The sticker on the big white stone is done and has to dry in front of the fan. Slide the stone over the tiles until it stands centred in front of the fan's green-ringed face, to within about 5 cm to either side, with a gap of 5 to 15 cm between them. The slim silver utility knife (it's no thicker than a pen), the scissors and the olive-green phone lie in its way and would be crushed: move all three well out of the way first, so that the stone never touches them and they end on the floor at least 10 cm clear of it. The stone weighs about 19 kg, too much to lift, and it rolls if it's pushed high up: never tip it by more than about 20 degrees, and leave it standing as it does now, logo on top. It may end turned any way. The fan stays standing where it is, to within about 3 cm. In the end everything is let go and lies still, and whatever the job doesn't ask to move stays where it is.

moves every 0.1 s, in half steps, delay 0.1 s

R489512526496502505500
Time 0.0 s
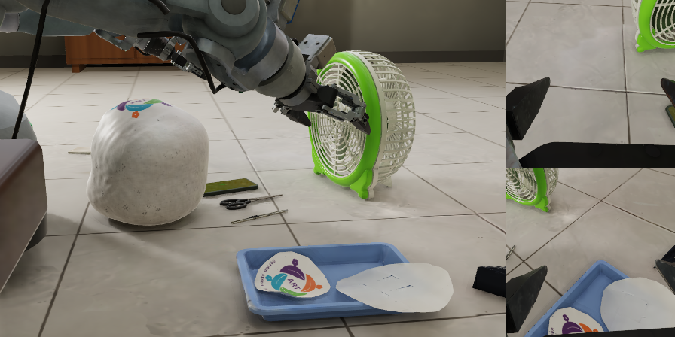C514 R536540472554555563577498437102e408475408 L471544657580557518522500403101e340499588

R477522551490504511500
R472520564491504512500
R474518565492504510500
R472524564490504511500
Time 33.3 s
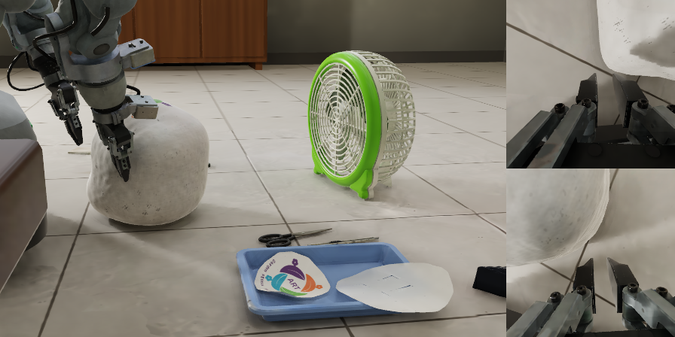C514 R442571513504592540557531424014e477445425 L406566563534591477554461426016e338450645

R451498525506500502500 L508502426491498488500
R456502529505500504500 L512510432491498488500
R457502536506500502500 L519514430491498490500
R473502528 L515512452494498494500
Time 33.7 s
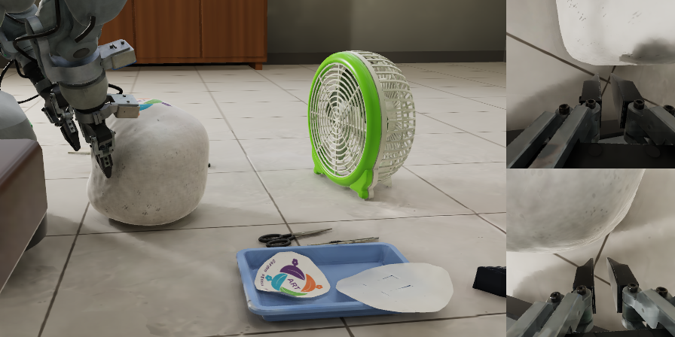C514 R433571519503590544556535425014e477450429 L410566549543586472551451429012e340459641

R479504524503498503500 L515514463495498496500
R484506526 L520518469
R491506520 L514512478
R491504518 L516510486499498497500e497520484
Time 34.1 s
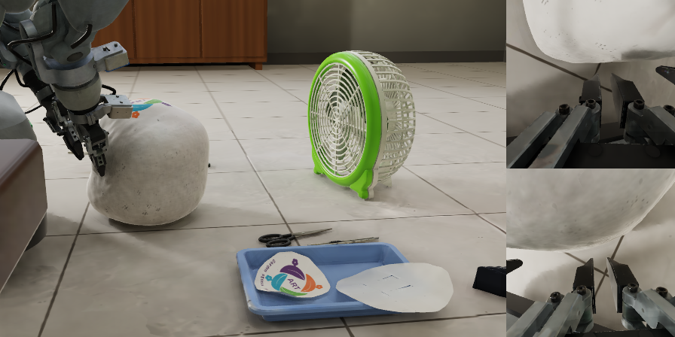C514 R429571524502589546556537426014e478455433 L414569541546584470550448431012e343466637

R494504517503502499500 L519514488e498522482
R492502516e494514504 L513510488
R500506513 L512508496
R507508517 L513510500
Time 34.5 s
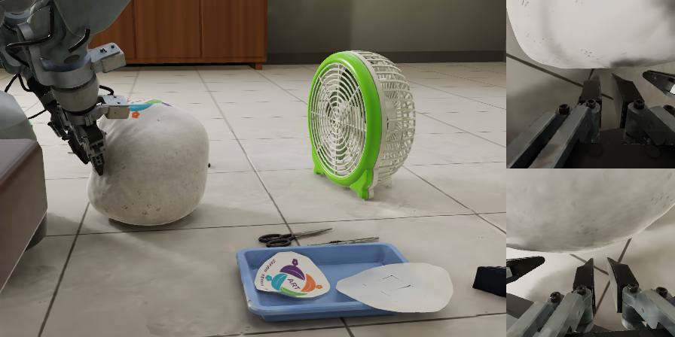C514 R428572526503588547556537426014e477457435 L417570539547583470550447432012e343470635

R507506515 L514506503
R507502511 L512504507
R509500510 L512502507
R510500512 L512502507
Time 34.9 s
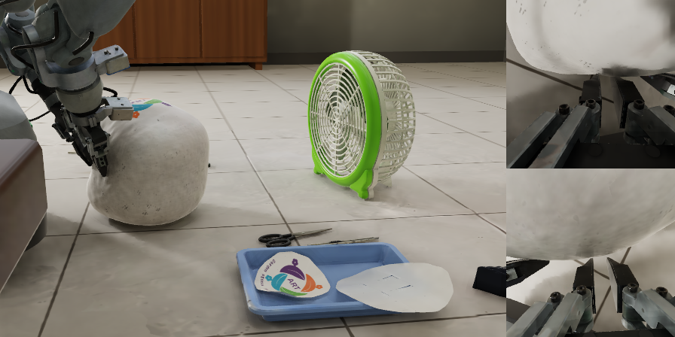C514 R429573528503589546556537426014e477458436 L419571539547583470550447432012e344470634

R510500512 L512500507
R510500512 L512500509
R510498512 L512500509
R511498510 L512500509
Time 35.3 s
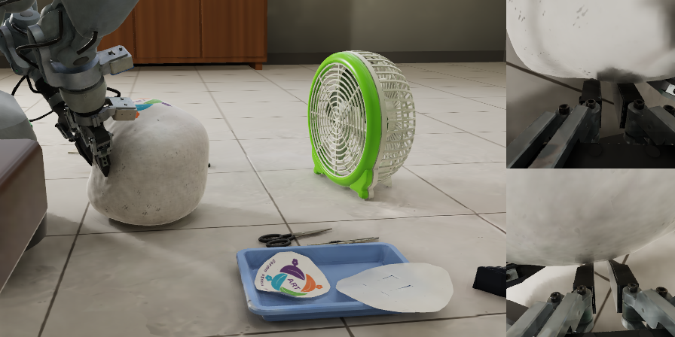C514 R430573529502589546556537426014e478458436 L420571540546583469550447432012e345470635

R511498510 L512500509
R511498510 L512500509
R511498510 L512500509
R511498510 L510500508
R511498510 L510500508
R511498510 L510500508
R512498509 L510500508
R512498509 L510500508
R512496509 L510500508
R512496509 L510500508
R512496509 L510500508
R512496509 L510500508
R521492514504502495500 L518498515502498494500
R528486517506504494500 L527494520505496491500
R535486521507504492500 L533494527506494489500
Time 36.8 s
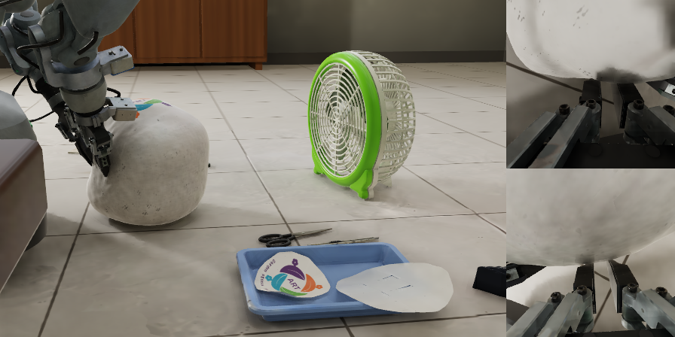C514 R430573529502589546556537426014e478458436 L420571540546583469550447431012e345470635

R542486526508504490500 L540492531506492489500
R542486526507504492500 L540492531505494491500
R540488525507504492500 L540492531505494491500
R538488524505504493500 L538492531505494493500
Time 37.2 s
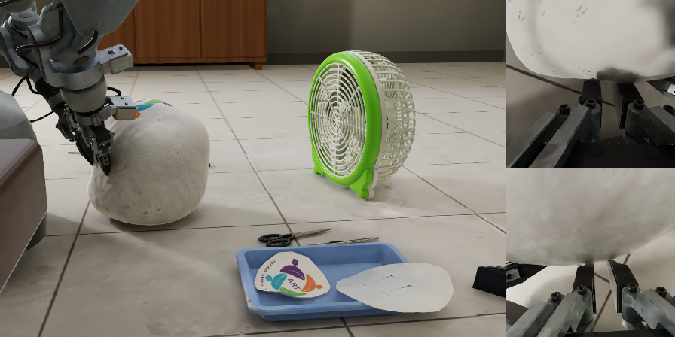C514 R431573529502588547556537426014e478458436 L420571540547583470549446431012e344470635

R540488525505504493500 L538492531505494493500
R539488527507504492500 L540492531505494493500
R541488528507504492500 L542492532505496491500
R543488528507504492500 L543492535505496491500
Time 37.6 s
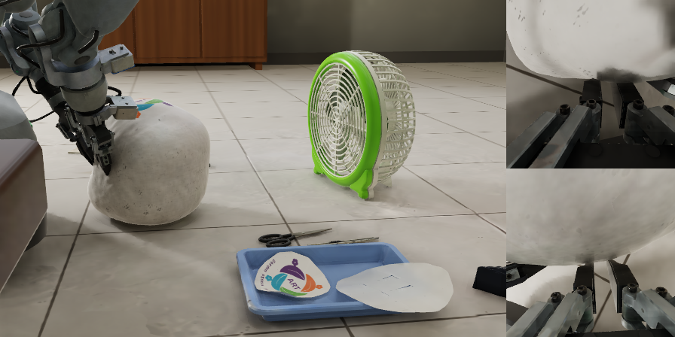C514 R431573529502589546556537426014e478458436 L420571540547583470550447432011e345470635

R543488528507504492500 L543492535505494491500
R545488529506504494500 L545492535505494491500
R545488529505504493500 L545494535505494491500
R547488530505504491500 L547494536505494491500
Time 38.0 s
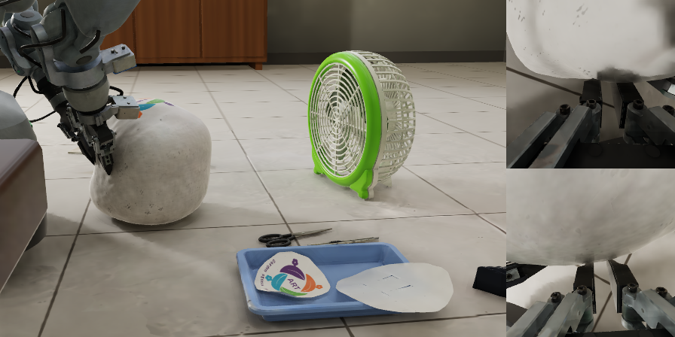C514 R431573530502589546556537426014e478457436 L421571541547583469550446432011e345470635

R548488532507504492500 L547492536505494493500
R548490532507504492500 L548492539506494494500
R550490533507504492500 L548492539507496492500
R550488533507504492500 L550492539505494491500
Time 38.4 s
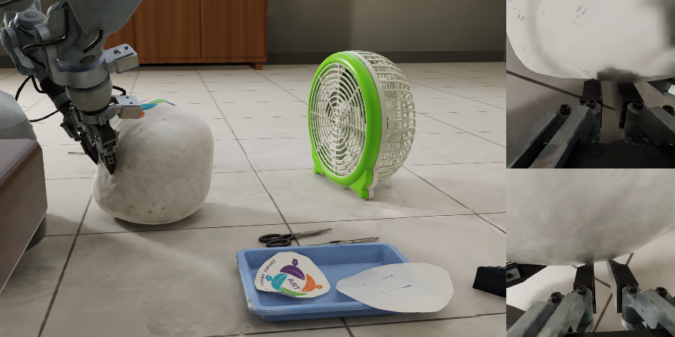C514 R433573531502589546556537426014e479457437 L422571542547583470550447432011e345470635

R550488533505504491500 L550492537505494491500
R550488533505504491500 L548492539505494491500
R550488533507504492500 L548492539507494492500
R550488533507504492500 L548494539507494492500
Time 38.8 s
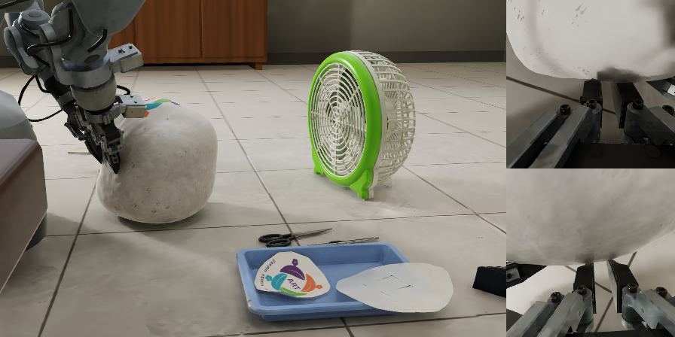C514 R434572532503589546556537426014e479457437 L424571543547583470550447432011e346469636

R550488531507504492500 L548492539508494490500
R550488531507504492500 L548492539506494489500
R550488533508504490500 L550492539505494491500
R552488534508504490500 L550492539507492492500
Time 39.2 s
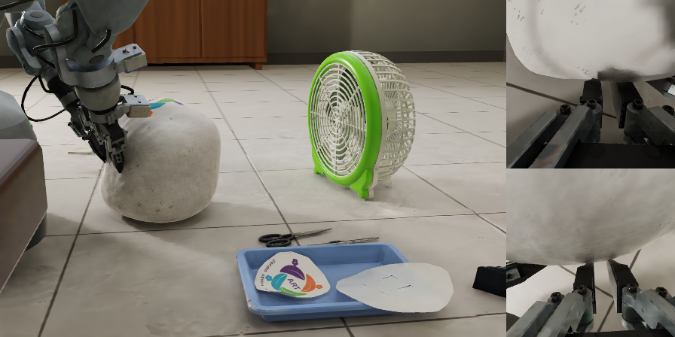C514 R436572533503588547556538426014e479457438 L426571544548583470550447431011e346470636

R552488534508504490500 L550492539508492490500e499504497
R552488534508504490500 L550492539508492490500
R552488534507504492500 L550492539508494490500
R550488531507504492500 L548492539508494490500
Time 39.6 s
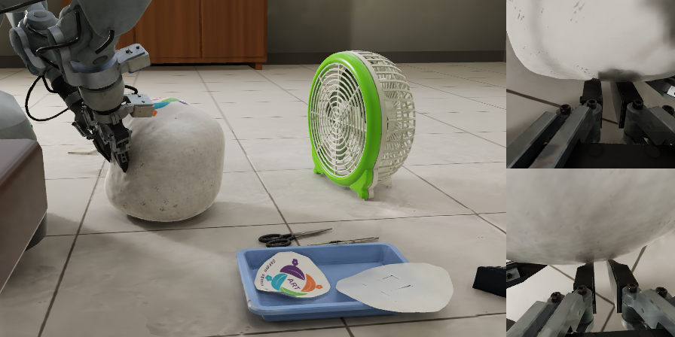C514 R438573535504588548556538426014e480457438 L428571546549583472550447431011e346470635

R549488530508506490500 L546492538507494492500
R549488530508506490500 L546492538507492492500
R550488531508504490500 L548492539508492490500
R550488531508504490500 L548492539508492490500
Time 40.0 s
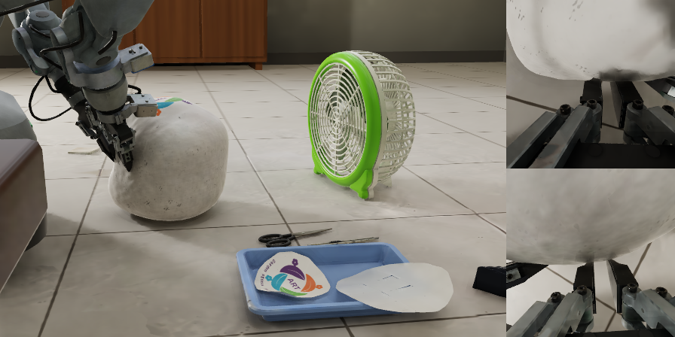C514 R440572536505587549556538426014e480457438 L430571547550583474550448431011e346470635

R552486532506506489500 L547492540508492490500
R552486534508506490500 L547490540508492490500
R552486534508506490500 L549490541508492490500
R554486532508506490500 L549490541508492490500
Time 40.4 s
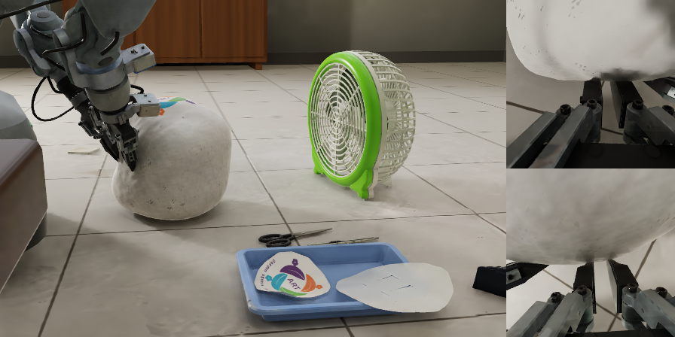C514 R441573537506587549556538426014e480457439 L431571548551582475550448431011e347471635

R554486532508506490500 L549490541508492490500
R554486532508506490500 L549490541510492489500
R554486532508506490500 L549490541510492489500
R554486532508506490500 L547490540509492488500
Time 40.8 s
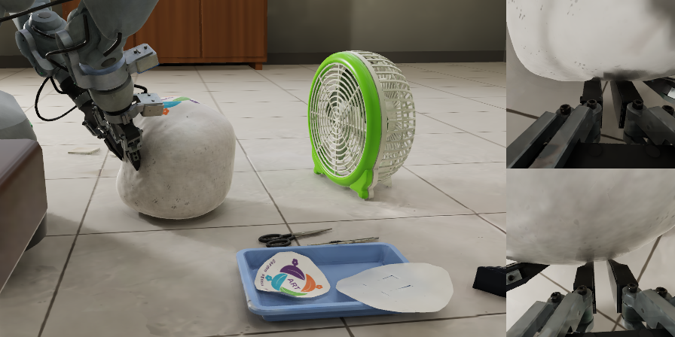C514 R444572539508586550556538426014e480457439 L434571549553582478550449430011e347471635

R552486532508504490500 L545490540508492490500
R550486531508504490500 L546490538508492490500
R550486531509506488500 L546490538508492490500
R552486532510506489500 L547490540508490490500
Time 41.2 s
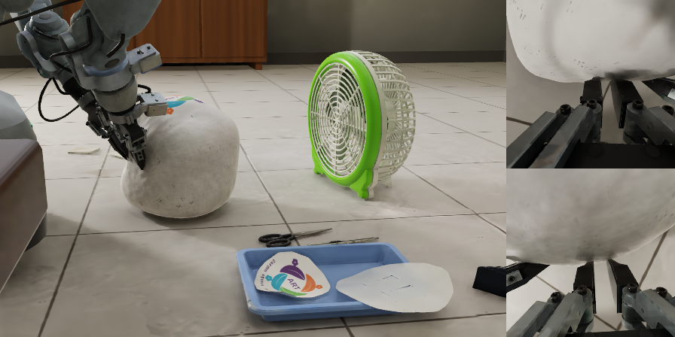C514 R446572540510586551556538426014e480457440 L436571551554582480550450430011e348472634

R552486532510506491500 L547488540508490490500
R552484532508506490500 L545488540508492490500
R550484531508506490500 L543488539508492490500
R550484531508506490500 L544490537510492489500e498506493
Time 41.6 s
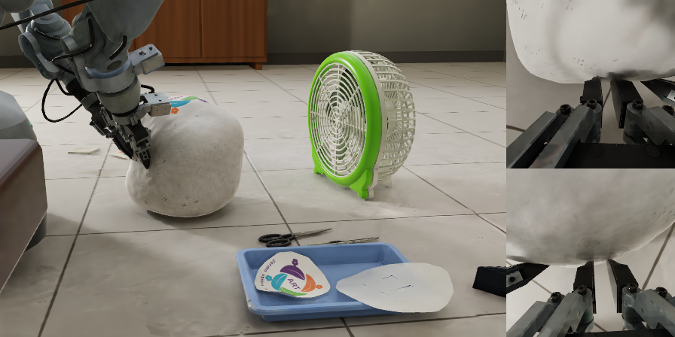C514 R448572542512584552556538426014e480458440 L438571552556581483551450430011e348473634

R551484529510506491500 L546490538510492489500
R551484529510506489500 L543488539508492490500
R549486530508506490500 L541488538506492489500
R547486530508504490500 L542488536508492490500
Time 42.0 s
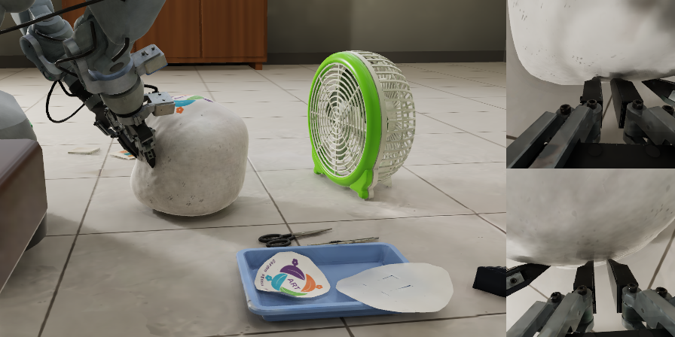C514 R450572543514583554556539426014e480458441 L440571554558580486551451429011e348474632

R549486528508504490500 L542490536508492490500
R549484528508506490500 L542488536508492490500
R549484530508506490500 L541488538508492490500
R541486523507504492500 L533490531505492491500
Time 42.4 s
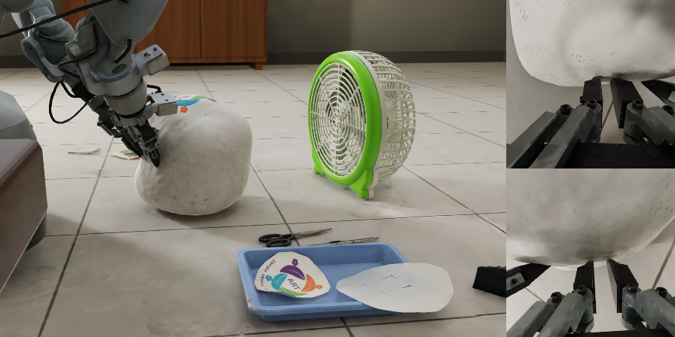C514 R452572545516582555556539426014e480458441 L442571556560579489551452429011e349475632

R532488518506504496500 L525492524504494495500
R523492513503504497500 L517494517503496497500
R517494511 L514496514
R516494510 L512498513
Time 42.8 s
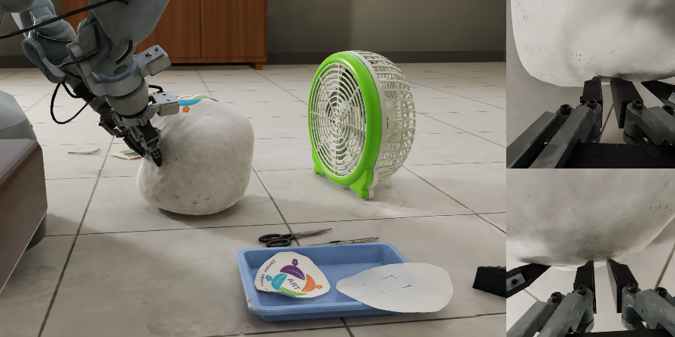C514 R453572546516582555555539426014e480459441 L443571556560579490552452429011e349475632

R516494510 L512496513
R516494510 L512496513
R516494508 L512496513
R516494508 L512496513
R516494510 L512496513
R516494510 L512496513
R516494508 L512496513
R516494508 L512496513
R516494510 L512496513
R517494511 L512496513
R516494508 L512496513
R516494508 L512496513
R516494510 L512496513
R521488512 L517494517
R528482512504504495500 L524490521501500496500
R534480517504504495500 L528488527504498495500
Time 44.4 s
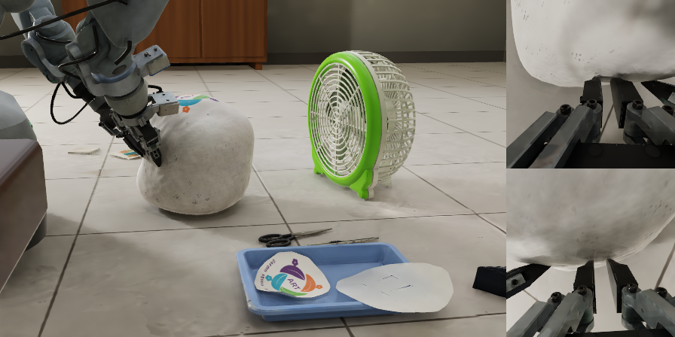C514 R453572546517581555555539426014e480459441 L443571556560579490551452429011e349475631

R541480521506504494500 L535484534505496493500
R541480521507504492500 L535484534505494491500
R541480521507506492500 L535486534505494491500
R541482523507506492500 L535486532505494491500
